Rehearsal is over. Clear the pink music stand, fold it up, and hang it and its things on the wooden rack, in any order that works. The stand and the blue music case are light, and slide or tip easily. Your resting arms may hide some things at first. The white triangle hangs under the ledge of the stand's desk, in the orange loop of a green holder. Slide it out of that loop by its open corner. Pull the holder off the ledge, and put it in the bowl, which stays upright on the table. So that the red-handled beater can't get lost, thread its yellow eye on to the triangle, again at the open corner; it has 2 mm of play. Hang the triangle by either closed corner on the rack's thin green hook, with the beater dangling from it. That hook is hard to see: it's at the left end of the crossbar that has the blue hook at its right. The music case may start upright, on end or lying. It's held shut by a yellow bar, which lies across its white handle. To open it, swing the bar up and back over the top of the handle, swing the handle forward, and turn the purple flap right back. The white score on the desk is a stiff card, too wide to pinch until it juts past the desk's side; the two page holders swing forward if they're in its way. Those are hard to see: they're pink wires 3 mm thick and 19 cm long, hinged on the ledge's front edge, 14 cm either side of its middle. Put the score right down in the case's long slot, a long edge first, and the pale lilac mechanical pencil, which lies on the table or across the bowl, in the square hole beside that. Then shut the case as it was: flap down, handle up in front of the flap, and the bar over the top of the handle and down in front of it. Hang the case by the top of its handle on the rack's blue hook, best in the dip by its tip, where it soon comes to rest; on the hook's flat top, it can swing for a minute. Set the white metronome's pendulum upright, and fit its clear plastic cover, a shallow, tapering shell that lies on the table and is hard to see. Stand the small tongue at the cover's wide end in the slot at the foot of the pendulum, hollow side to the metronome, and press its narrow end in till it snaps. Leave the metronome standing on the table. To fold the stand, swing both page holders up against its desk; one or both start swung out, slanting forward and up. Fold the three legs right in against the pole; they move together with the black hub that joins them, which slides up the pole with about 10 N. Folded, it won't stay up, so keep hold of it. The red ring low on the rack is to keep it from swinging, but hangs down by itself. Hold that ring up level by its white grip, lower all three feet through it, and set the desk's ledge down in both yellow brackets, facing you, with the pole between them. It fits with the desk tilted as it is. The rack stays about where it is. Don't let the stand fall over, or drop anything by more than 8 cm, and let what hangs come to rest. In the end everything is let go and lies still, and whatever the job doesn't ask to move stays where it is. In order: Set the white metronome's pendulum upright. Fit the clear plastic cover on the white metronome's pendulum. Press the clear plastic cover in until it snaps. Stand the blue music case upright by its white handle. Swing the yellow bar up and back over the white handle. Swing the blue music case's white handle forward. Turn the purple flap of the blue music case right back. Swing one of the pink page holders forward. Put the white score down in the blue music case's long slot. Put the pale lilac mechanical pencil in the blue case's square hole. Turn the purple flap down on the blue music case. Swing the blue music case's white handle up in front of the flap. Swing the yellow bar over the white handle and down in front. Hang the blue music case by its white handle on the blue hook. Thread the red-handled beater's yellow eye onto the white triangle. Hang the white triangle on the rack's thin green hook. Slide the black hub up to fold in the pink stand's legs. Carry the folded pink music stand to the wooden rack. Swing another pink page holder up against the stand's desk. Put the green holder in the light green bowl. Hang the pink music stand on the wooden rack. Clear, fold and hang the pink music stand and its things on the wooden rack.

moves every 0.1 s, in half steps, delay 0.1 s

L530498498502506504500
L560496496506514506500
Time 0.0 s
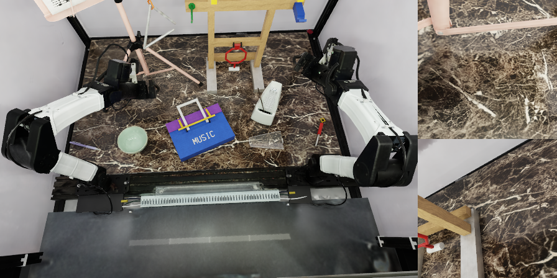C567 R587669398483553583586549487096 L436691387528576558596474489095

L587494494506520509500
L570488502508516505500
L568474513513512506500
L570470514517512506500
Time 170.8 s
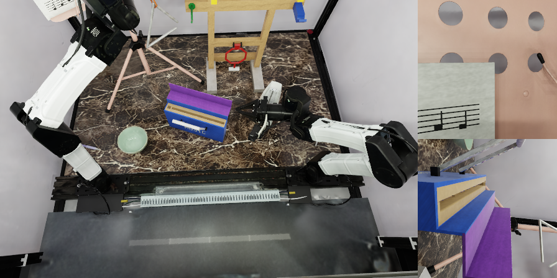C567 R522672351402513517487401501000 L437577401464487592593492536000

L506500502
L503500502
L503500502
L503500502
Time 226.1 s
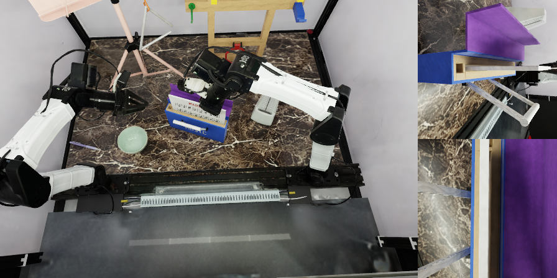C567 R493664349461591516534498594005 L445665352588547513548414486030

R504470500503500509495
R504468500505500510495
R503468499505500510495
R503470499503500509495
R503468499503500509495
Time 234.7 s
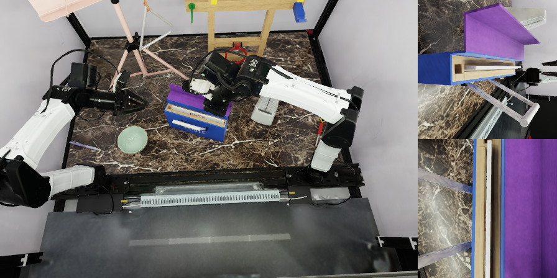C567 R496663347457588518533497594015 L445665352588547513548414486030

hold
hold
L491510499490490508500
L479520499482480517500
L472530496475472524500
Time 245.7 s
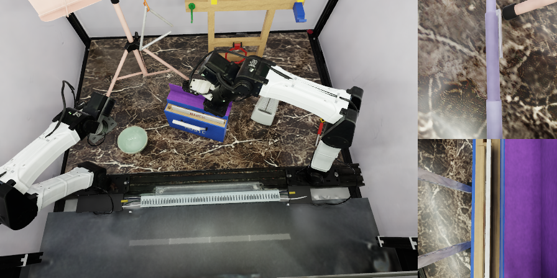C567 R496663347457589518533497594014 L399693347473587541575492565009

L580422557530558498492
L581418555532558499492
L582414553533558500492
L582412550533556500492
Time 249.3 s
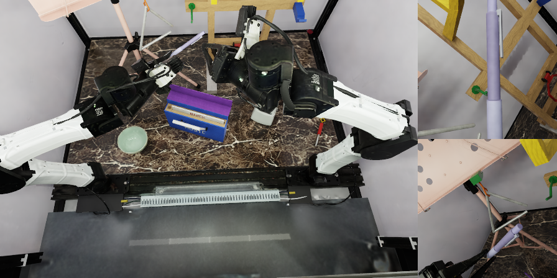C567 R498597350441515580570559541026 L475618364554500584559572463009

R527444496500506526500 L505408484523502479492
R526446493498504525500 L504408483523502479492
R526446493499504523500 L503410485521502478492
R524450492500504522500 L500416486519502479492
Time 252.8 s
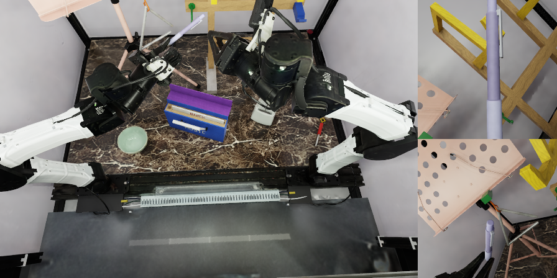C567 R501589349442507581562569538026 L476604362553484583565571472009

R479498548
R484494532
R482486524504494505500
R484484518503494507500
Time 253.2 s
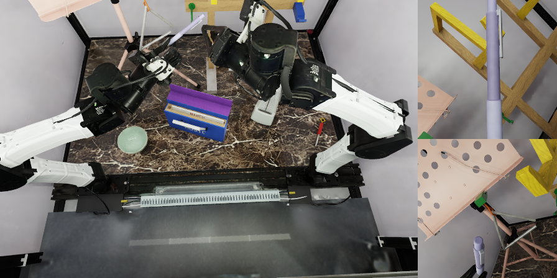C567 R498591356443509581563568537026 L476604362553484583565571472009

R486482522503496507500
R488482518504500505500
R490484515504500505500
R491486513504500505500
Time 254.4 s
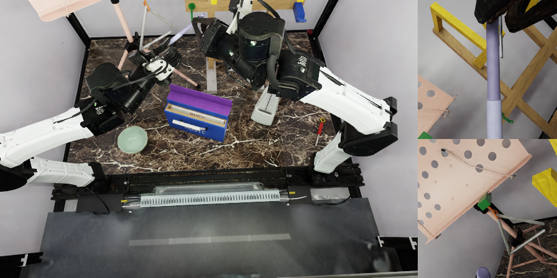C567 R493591361440509580562569538026 L476604362553484583565571472009

R504484505504502505474
R504486505504502505485
R504486505504502505492
R504486505504502505492
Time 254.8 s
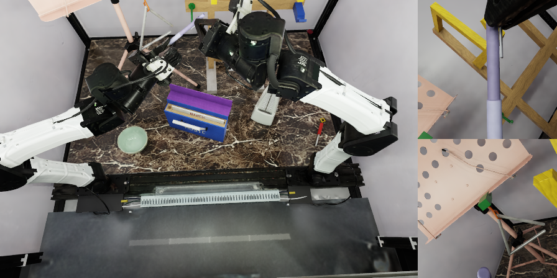C567 R493591361440509580562568539008 L476604362553484583565571472009

R503488502504502505492
R503488502
R503490502 L501504498
R503492502 L503506499
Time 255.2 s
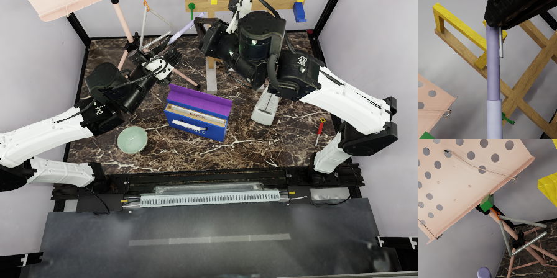C567 R492590361440508580562568540008 L476604362553483583565570473009

R505494503 L503506499
R505494503 L503506499
R505496503 L503506499
R505496503 L503508499
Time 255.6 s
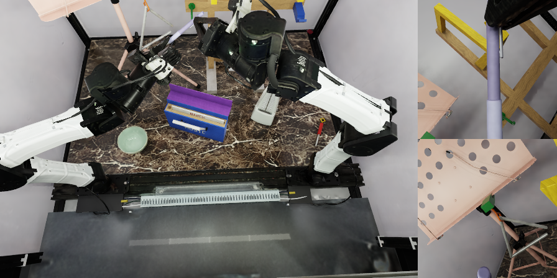C567 R492590361440507580562568540008 L476603362552483583566570473009

R506496502 L503508499
R506496502 L503508499
R506496502 L503508499
R506496502 L504508498
R506496502 L504506498
R504498500 L503508499
R504496500 L503506499
R504496500 L503506499
R504496500 L503506499
R504498500 L503506499
R504498500 L503506499
R504498500 L503506499
R504498500 L503506499
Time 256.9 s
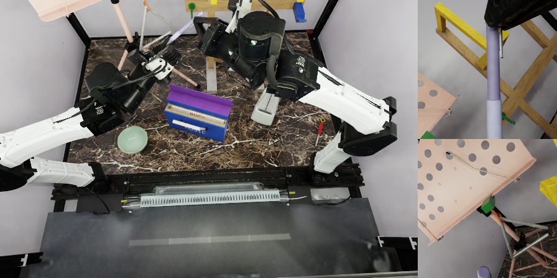C567 R492590361440507580561568540008 L476604362552483584566570473009

R504496500 L503506499
R504496500 L503506499
R504496500 L503506499
R504496500 L503506499
R503496499 L503506499
R503496499 L503506499501502503522
R503496499 L503504499501502503522
R503496499 L501504498501502503519
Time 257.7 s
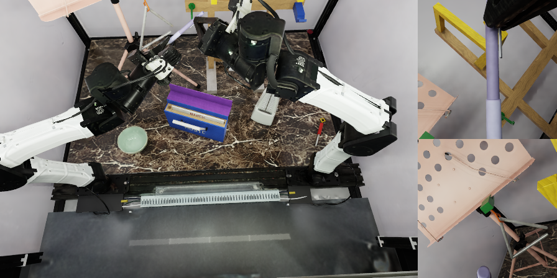C567 R493590362441507581561569539008 L477605362554484583565571472020

R495500492500494496492 L493492503
R495502492500494496492 L491490503
R495500492500494496492 L492490502
R494500494500494496492 L493490500
R495500492500494496492 L482494484
R494500494500494496492 L470496469
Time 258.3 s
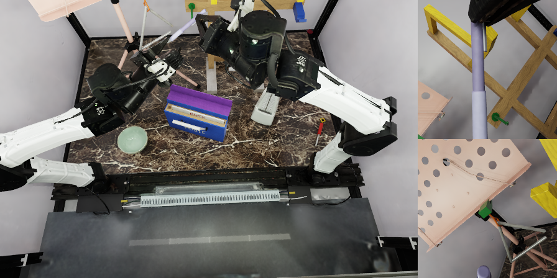C567 R493589362442506581561570538008 L477605361555485582563571470030

R494502494500494496492 L462500459
R495504497 L461500458499494497500
R492514497 L460492470502492494500
R487524499498498492492 L465484487503490492500
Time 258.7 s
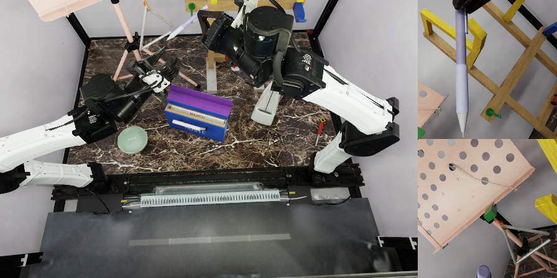C567 R495586362441504581559571539008 L475608355558487580561573468030

R484526499498498492492 L468484491503490492500
R486526500498498492492 L470482490503490492500
R486526500498498492492 L472484489503492492500
R487526501498500492492 L470482488504492491500
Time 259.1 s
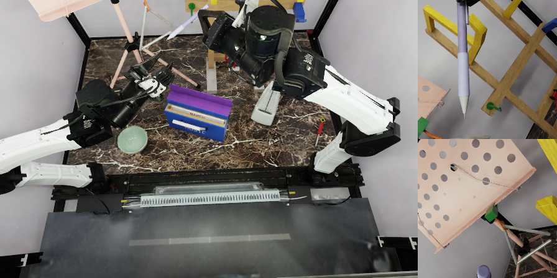C567 R495586362441504581559571540008 L472609352557488581561573468030

R487526501498500492492 L469480489502490489500
R489524502497500493492 L472480489502492489500
R491520503 L474478493502492489500
R493514503 L475480498504492491500
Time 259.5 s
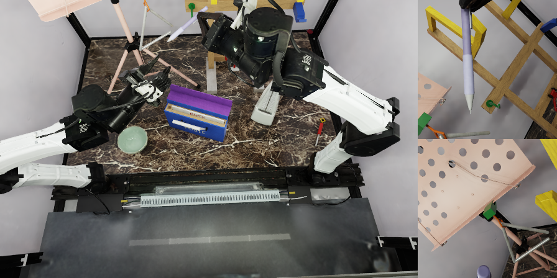C567 R494587362441505580560570540008 L471609349557487581561573468030

R494510501 L479480503503490492500
R497504501 L483480504503492492500
L483478504502492489500
L483478504502492489500
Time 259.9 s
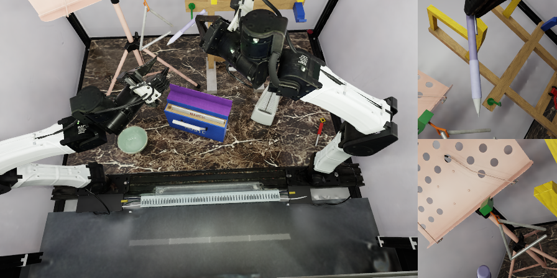C567 R493589362441507580561569539008 L470609349557487581561573469030

L486478503502494489500
L487478501504496491500
L491480499503498492500
L494484498502500494500
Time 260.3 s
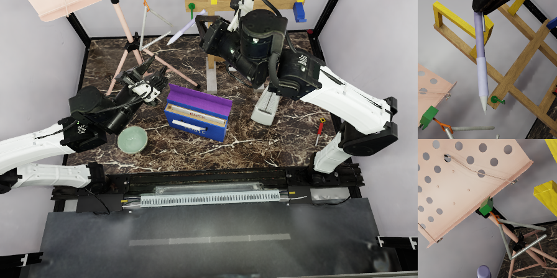C567 R493589362441507580561569539008 L468608350554486583563572471030

L498490499
R501496498 L500496500
R501496498
R503496499
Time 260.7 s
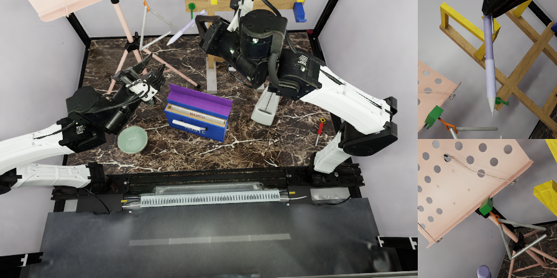C567 R493589362441507580561569539008 L468607349553484583565571472030

R502496501 L504498498
R502496501 L504498498
R501496498
hold
hold
R502496501
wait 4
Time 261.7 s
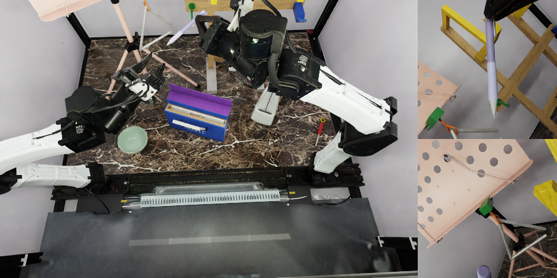C567 R493589362441507580561569539008 L468606349554484583565571472030

hold
hold
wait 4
L498524522497492512500
L494546542495486523500
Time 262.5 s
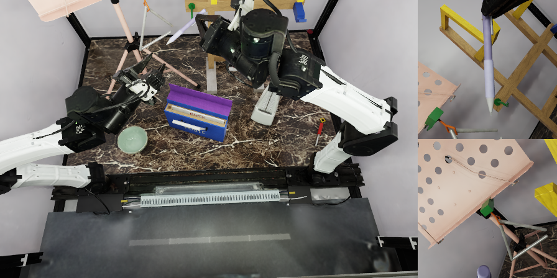C567 R493589362441507580561569539008 L468607349554484583564571471030

L494554546494486527500
L487568556495486537500
L487574556496490543500
L488562545499494538500
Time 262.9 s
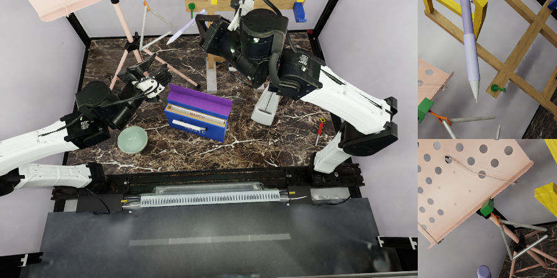C567 R493589362441507580561569539008 L467613356550493586558577473030

L489568536500504545500
L487574527499512549500
L478586519500520555500
L470592509501526558500
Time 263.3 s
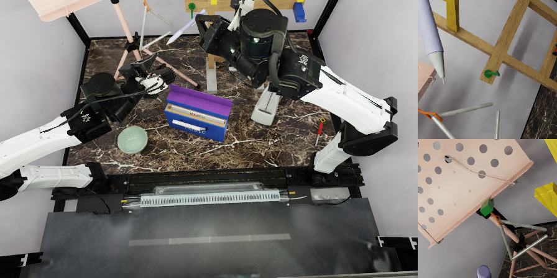C567 R493589362441507580561569539008 L465621362550503586543586472030

L465598492499534557500
L461596482499540554500
L461600472496542550500
L461608465495544549500
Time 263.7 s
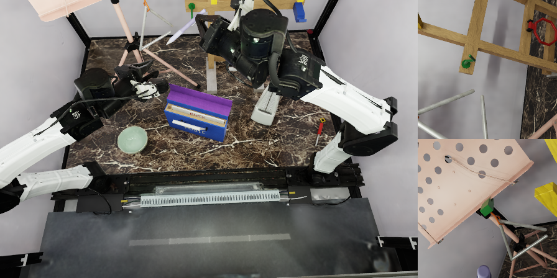C567 R493589362441507580561569539008 L459631364558517580518593467030

L472594465494538539500
R488516500504496491492 L470594462493538533500
R477532499505492482492 L468592458490536530500
R467546500507490474492 L459600457489536528500
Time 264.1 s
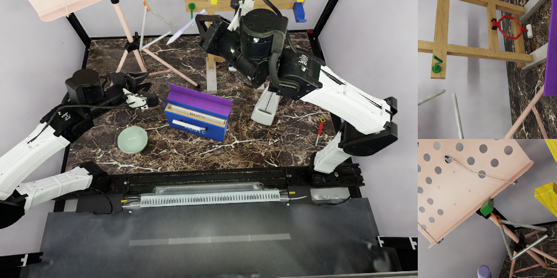C567 R493589362441507580561569539008 L452642361566530569498593463030

R458560499509486468492 L455602452486534525500
R456568498509484463492 L455602447484534518500
R456572498509484460492 L458604444481534514500
R465562499507488467492 L470584450484528511500
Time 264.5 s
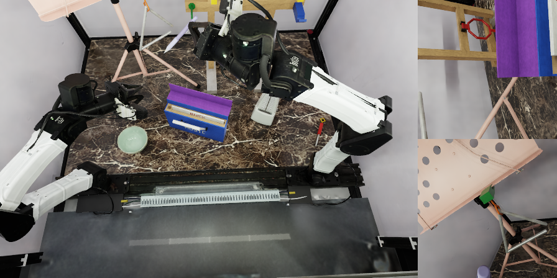C567 R488594361437511577566561545008 L444654357569540560485589458030

R460572500509484463492 L488558459490524508500
R454582501513480458492 L503538469494518506500
R464568501510484466492 L504528479496514502500
R458580502511482462492 L500526486496508502500
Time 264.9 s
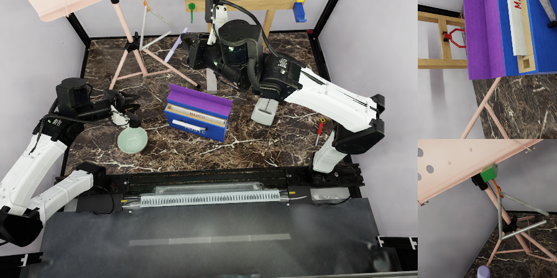C567 R483601361434517573570549552008 L441659353573544552479587456030

R455588500513478458492 L498526489496506502500
R464574501510482466492 L497528491496504502500
R461586501512478463492 L497524493
R458590499512476463492 L498514496
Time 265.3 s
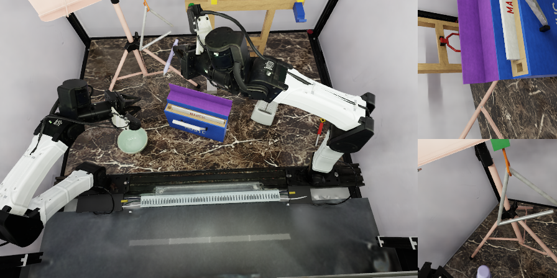C567 R477610360430524567571536560008 L441661351574545550478587455030

R467576500512480467492
R463582498512476467492
R460588496513474465492
R469574497510478470492
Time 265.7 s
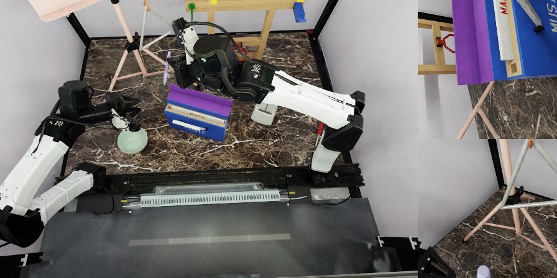C567 R471620360427532561568524569008 L441662351574545549477586455030

R465580499512476470492
R466580497511474472492
R471576498513474473492
R479558499509482479492
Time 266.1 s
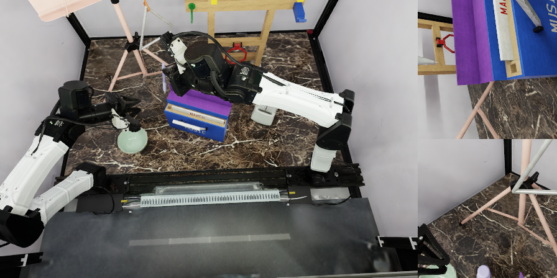C567 R466630359425539554562512577008 L441662351575545549477586455030

R482552498508484484492
R485544497507486485492
R487542499506486487492
R486544500506486487492
